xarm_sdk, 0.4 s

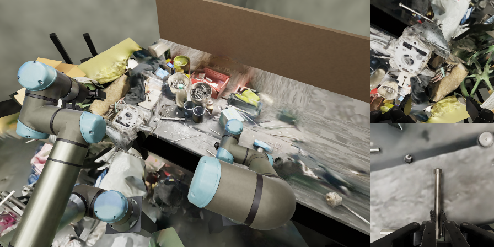R 269 -250 22, -1 0 -100, -71 -71 1, 10. L 372 337 439, 50 -1 -87, 1 100 -1, 87. Camera -171 -10 1047, 55 -3 -83, -6 -100 0
right.set_servo_cartesian([268.8, -249.9, 21.9, 179.6, 0.3, -45.0])
right.set_gripper_position(98)
left.set_servo_cartesian([372.0, 337.1, 438.9, -179.6, 30.0, 179.7])
left.set_gripper_position(847)

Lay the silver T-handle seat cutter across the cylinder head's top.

right.set_servo_cartesian([270.1, -249.7, 46.4, 179.7, 0.2, -45.0])
right.set_gripper_position(0)
